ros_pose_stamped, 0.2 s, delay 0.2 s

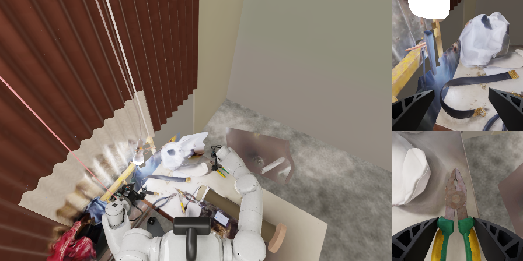R 572 -169 41, 18 11 -98, 72 -70 6, 47. L 360 311 220, 78 -21 -60, -25 -97 2, 80. Camera -86 -9 1432, 57 0 -82, 1 -100 1
right_pose: {position: {x: 0.5721, y: -0.1687, z: 0.0406}, orientation: {x: -0.915, y: -0.389, z: -0.106, w: 0.014}}
right_gripper: {position: 0.0466}
left_pose: {position: {x: 0.3597, y: 0.3111, z: 0.2199}, orientation: {x: 0.887, y: -0.108, z: 0.445, w: 0.066}}
left_gripper: {position: 0.0800}

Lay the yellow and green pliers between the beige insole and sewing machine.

right_pose: {position: {x: 0.5250, y: -0.1782, z: 0.0551}, orientation: {x: -0.851, y: -0.514, z: -0.103, w: 0.028}}
right_gripper: {position: 0.0017}
